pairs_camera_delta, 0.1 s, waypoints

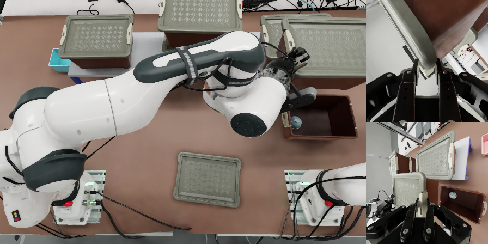R 601 -250 676, -71 21 67, 70 22 68, 27. L 319 -203 650, 53 -61 59, -56 27 78, 26. Camera 1036, -3 -32 -95

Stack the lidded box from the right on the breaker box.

R: position x=+7 y=-54 z=+14 rotation rx=-0.6 ry=-0.6 rz=+1.7 grip=-27 | L: position x=+8 y=-48 z=+33 rotation rx=+0.1 ry=-0.2 rz=+2.2 grip=-26
